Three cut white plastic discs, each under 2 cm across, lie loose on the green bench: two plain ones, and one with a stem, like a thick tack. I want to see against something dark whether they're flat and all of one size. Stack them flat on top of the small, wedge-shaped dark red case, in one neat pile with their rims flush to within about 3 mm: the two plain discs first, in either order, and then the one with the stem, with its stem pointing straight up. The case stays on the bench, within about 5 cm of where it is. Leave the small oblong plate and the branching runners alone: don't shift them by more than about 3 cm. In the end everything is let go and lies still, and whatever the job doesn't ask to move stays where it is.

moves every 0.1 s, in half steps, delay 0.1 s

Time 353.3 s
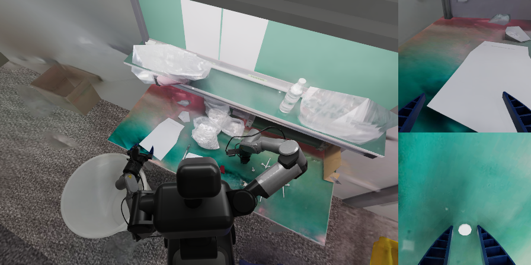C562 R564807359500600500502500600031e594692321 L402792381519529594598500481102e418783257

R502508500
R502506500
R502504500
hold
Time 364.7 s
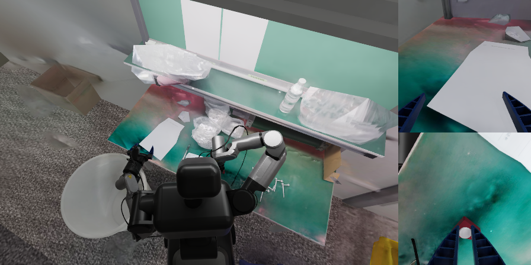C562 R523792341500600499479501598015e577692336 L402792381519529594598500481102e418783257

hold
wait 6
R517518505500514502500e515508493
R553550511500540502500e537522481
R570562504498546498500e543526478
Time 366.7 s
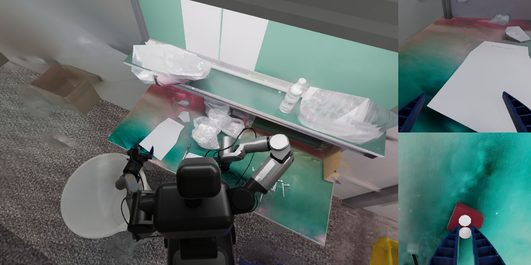C562 R531801343500600499502501600015e584695332 L402792381519529594598500481102e418783257

R496504499
R496506501
R496506501
R496506499
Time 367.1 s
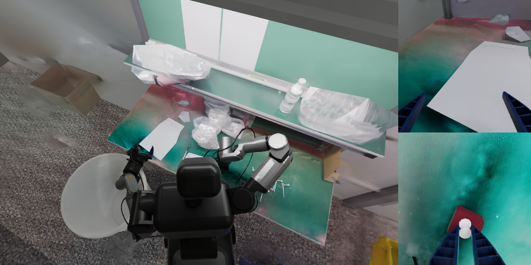C562 R530802343500600499502501600015e583696333 L402792381519529594598500481102e418783257

R498506498
R500508500
R500508500
R500508498
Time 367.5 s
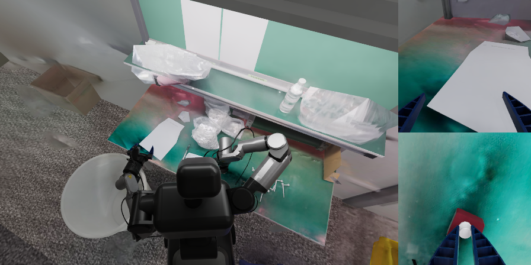C562 R530803343500600500502500600015e583696333 L402792381519529594598500481102e418783257

R498508498
R500506500
hold
hold
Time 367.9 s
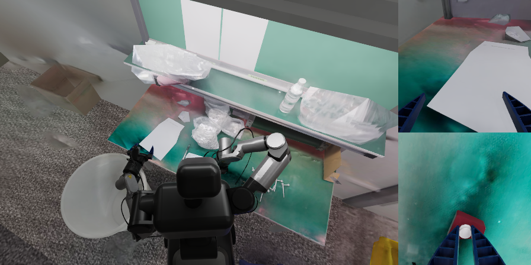C562 R530804343500600499502501600015e582697334 L402792381519529594598500481102e418783257

hold
R500500500500500500516
R500500500500500500516
R500500500500500500511
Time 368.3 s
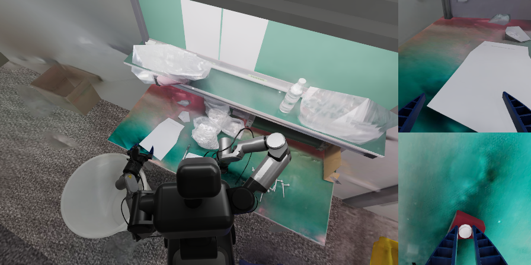C562 R530804343500600499502501600023e582697334 L402792381519529594598500481102e418783257

hold
hold
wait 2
R500480500
R500460500
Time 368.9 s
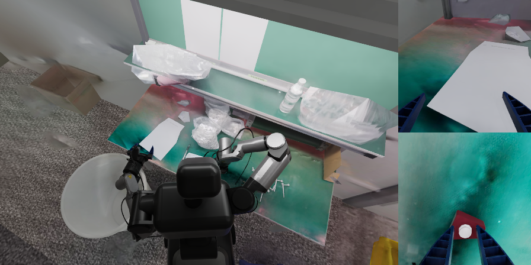C562 R530803342500600499502501600029e582697334 L402792381519529594598500481102e418783257

R509448505499514496500
R517446505495530493500
R540446507492536491500
R559448512492538491500
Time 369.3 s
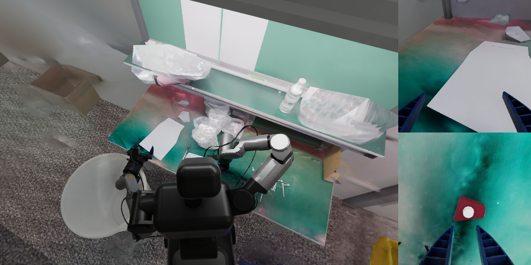C562 R534793341504600493520506598029e585692329 L402792381519529594598500481102e418783257

R571448510492538491500
R573448510492538491500
R575448510492538491500
R577448509492538491500
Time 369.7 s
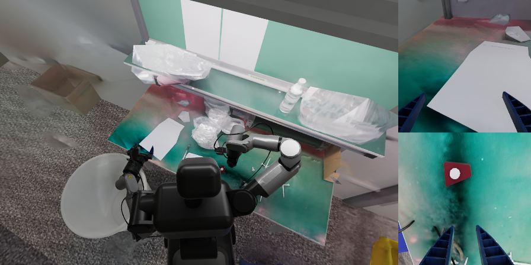C562 R549783342508599485546510588029e591689322 L402792381519529594598500481102e418783257

R546470506495522495500e510484476
R513490506500508498500e499486494
hold
hold
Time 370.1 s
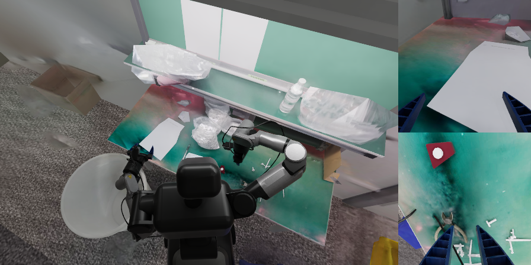C562 R555779343508598482555511583029e593687318 L402792381519529594598500481102e418783257

hold
hold
R501504496496504501500e498500502
R506518485486518500500e492504512
R514536475473534496500e484510525
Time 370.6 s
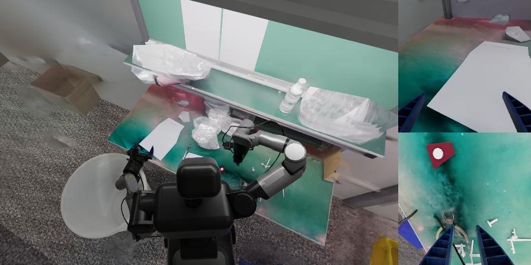C562 R555780342507597478559514579029e592687320 L402792381519529594598500481102e418783257

R526548471466550494500e478514536
R536558474463564488500e472518539
R552560483466572481500e469522542
R566562497473572474500e467524542
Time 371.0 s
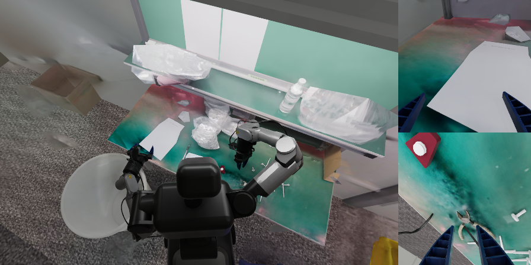C562 R560790337497588453587525542029e588690327 L402792381519529594598500481102e418783257

R579558513482570468500e468526540
R585550524490562467500e470526536
R586540530497550470500e472522529
R574526528502536473500e479516520
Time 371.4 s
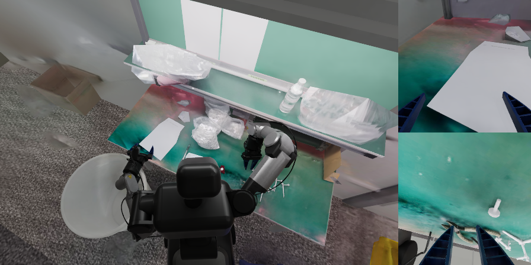C562 R575800342492585449600508498029e582694333 L402792381519529594598500481102e418783257

R550514518503520481500e488510512
R519506507501506494500e495504505
R504502501
hold
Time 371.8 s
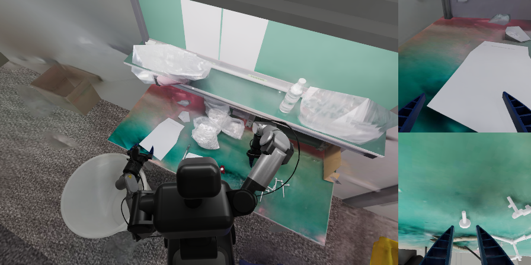C562 R581802344495587451599500490029e580696335 L402792381519529594598500481102e418783257

hold
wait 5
R500510498500498500500e497506505
R500530498500490500500e490518512
R500538498500488500500e488524514
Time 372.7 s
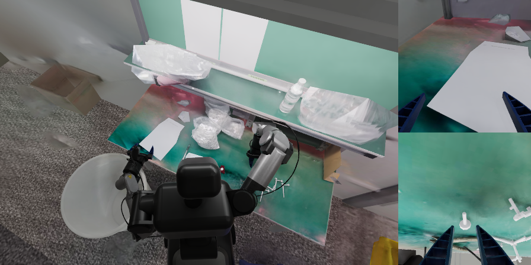C562 R581805344496587450600500493029e579697336 L402792381519529594598500481102e418783257

R498522498e493516507
R498506500
hold
hold
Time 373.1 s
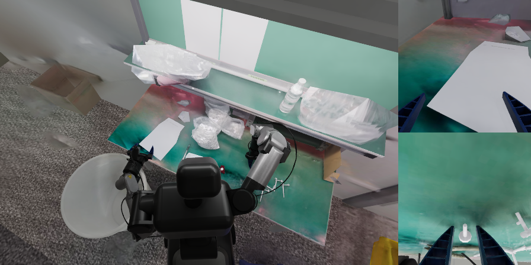C562 R581807343498586450600500496029e578699337 L402792381519529594598500481102e418783257

hold
R500500502500500500471
R500500502500500500471
R500500500500500500483
hold
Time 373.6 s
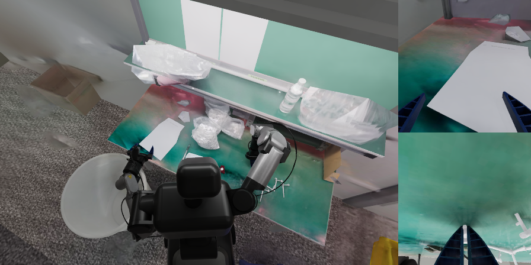C562 R581807344498586450600500496004e578699337 L402792381519529594598500481102e418783257

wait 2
R500480500
R500460500
R501448504514494508498
R501446504525486516498
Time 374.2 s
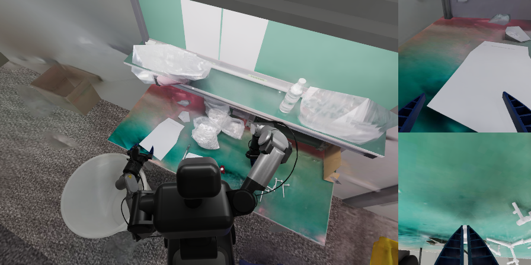C562 R581803344497587451600501497004e580695334 L402792381519529594598500481102e418783257

R496442503530484521498
R494442503530484523498
R498462514523492514498
R495488507507498505498
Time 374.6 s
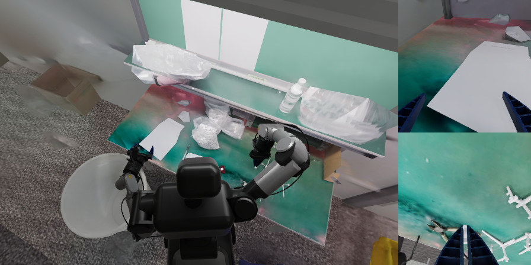C562 R581791344489594468598515509004e590684320 L402792381519529594598500481102e418783257

hold
hold
hold
hold
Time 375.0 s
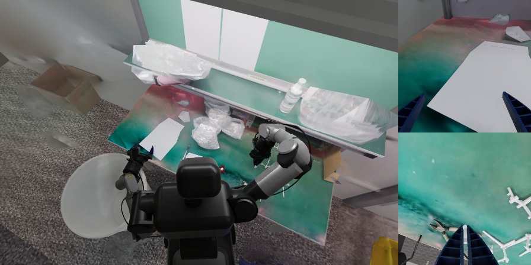C562 R581791344489594468598515510004e592684318 L402792381519529594598500481102e418783257

R502498500502500502498e505500495
R504498499503498506498e510502488
R508496497506496509498e519504479
R511496494508494513498e527508467
R511494492511492518498e535512457
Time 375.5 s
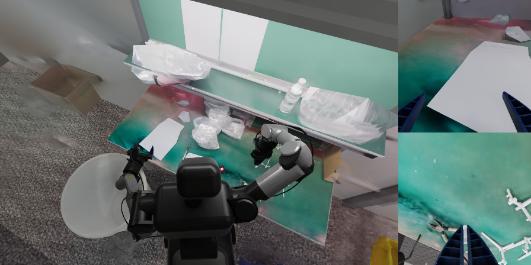C562 R582791344484595472597520514004e595685314 L402792381519529594598500481102e418783257

R510496488512490522498e540518449
R510498486517488526498e543524440
R506500485521486529498e543530432
R499504482523486531498e544540426
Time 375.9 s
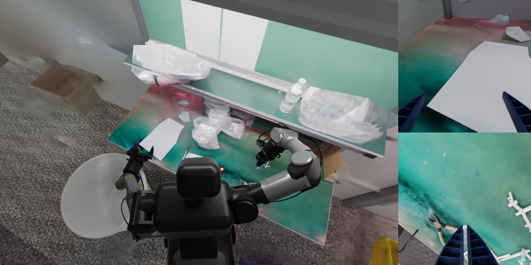C562 R584790341470593481590535527004e603690303 L402792381519529594598500481102e418783257

R493508481526484532498e542552424
R483512483528482536498e536560423
R479516481532482535498e529568422
R465518486536480534498e523580421
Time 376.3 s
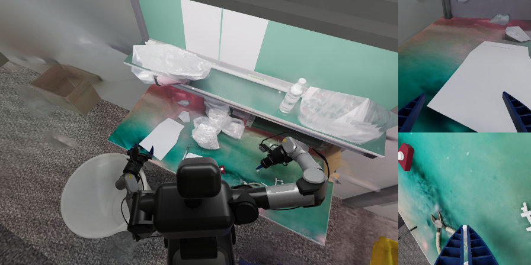C562 R582793338450586494575547547004e610701287 L402792381519529594598500481102e418783257

R458518489539480536498e514586425
R446518493541480536498e505594432
R439518496542482533498e495596436
R431514500546482533498e486598442
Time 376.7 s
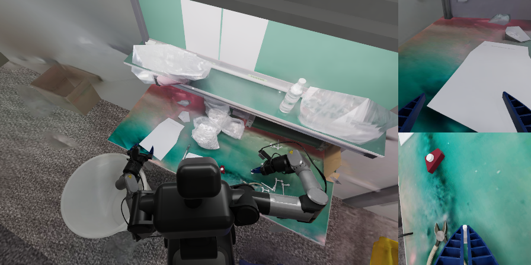C562 R572797336431572508554544571004e611719273 L402792381519529594598500481102e418783257

R425512503546482533498e477598451
R422510505544484531498e471596460
R420504509543486527498e464590468
R422500509543488525498e461582474
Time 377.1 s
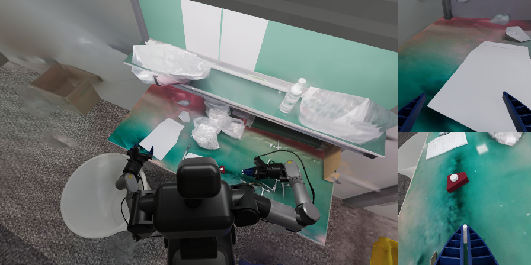C562 R558799337416551519537527589004e606737265 L402792381519529594598500481102e418783257

R425494511540490522498e460574480
R431494512534492519498e461566486
R439490510529494517498e464556492
R451490508525496514498e471544495
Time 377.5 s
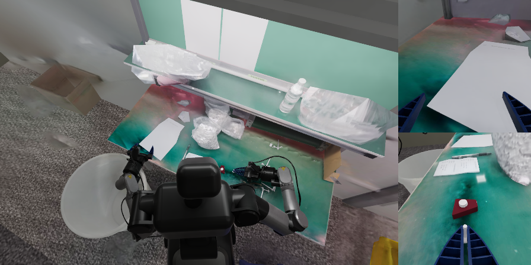C562 R546798339410536525530509595004e600749261 L402792381519529594598500481102e418783257

R463492506518496509498e477530498
R476494504511496506498e486518502
R488496502e494508503
hold
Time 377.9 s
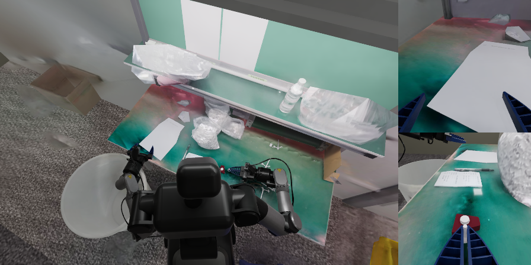C562 R540797340408528526527500596004e596755261 L402792381519529594598500481102e418783257

hold
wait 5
R479506506e496506501
R438512519e487520506
R426508521e483522509
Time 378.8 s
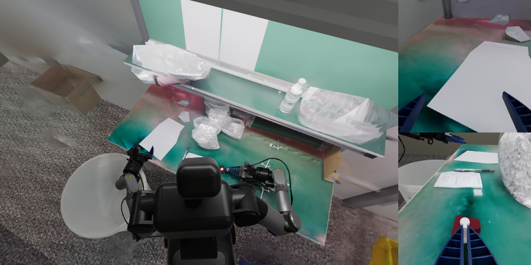C562 R535799341408528526527500596004e595756261 L402792381519529594598500481102e418783257

R455498510e490512504
R488498502
hold
hold
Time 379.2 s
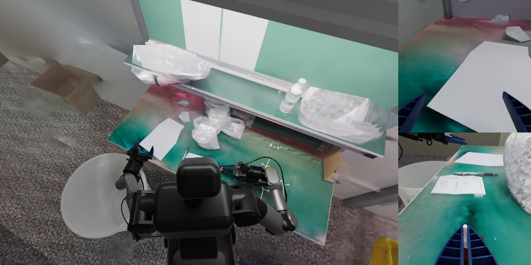C562 R529799343407527526527500596004e593758262 L402792381519529594598500481102e418783257

hold
R500504502
R500506502
R500508500
R500506500
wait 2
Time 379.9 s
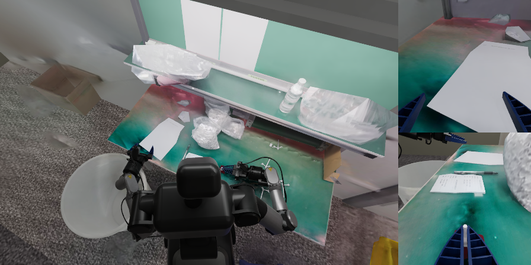C562 R529800343407527526527500596004e593759262 L402792381519529594598500481102e418783257

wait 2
R500500500500500500528
R500500500500500500528
R500500500500500500520
hold
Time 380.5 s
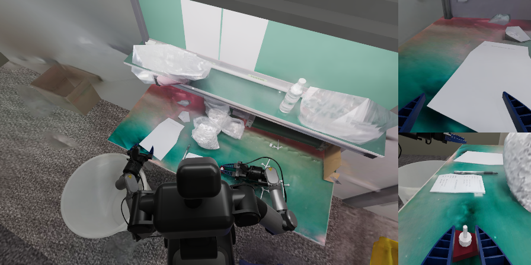C562 R529800343407527526527500596029e593759262 L402792381519529594598500481102e418783257

hold
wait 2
R500476500
R500450500
R512436498
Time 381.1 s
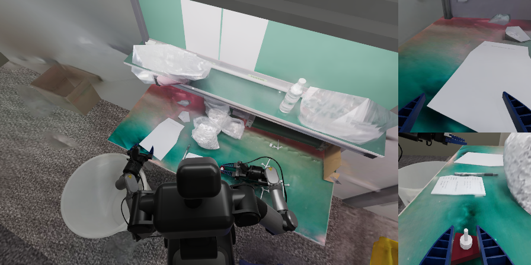C562 R529795343407527526527500596029e594757262 L402792381519529594598500481102e418783257

R521438494
R538440487
R552440483
R560442484e532438482
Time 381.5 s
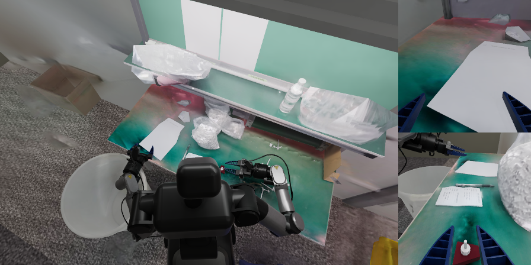C562 R534784341407526526527500596029e598751259 L402792381519529594598500481102e418783257

R560440484e532434484
R539470489
R513492496
hold
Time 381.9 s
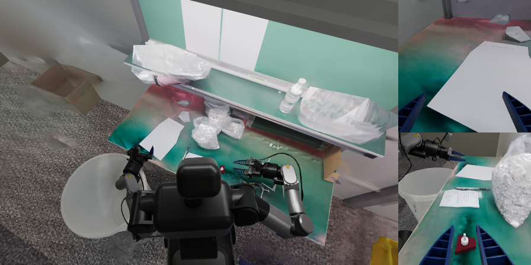C562 R543775339407527526527500596029e602742257 L402792381519529594598500481102e418783257

hold
hold
hold
hold
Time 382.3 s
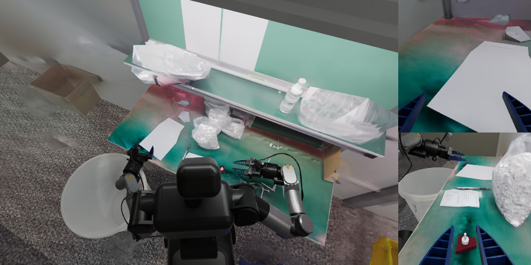C562 R543775339407527526527500596029e602742257 L402792381519529594598500481102e418783257

hold
hold
hold
hold
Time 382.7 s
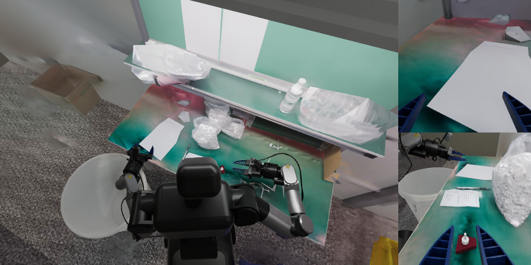C562 R543775339407527526527500596029e602742257 L402792381519529594598500481102e418783257

hold
hold
hold
hold
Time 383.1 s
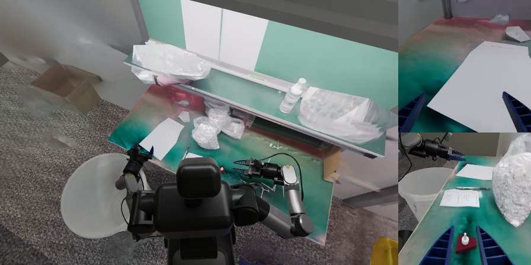C562 R543775339407527526527500596029e602742257 L402792381519529594598500481102e418783257

done
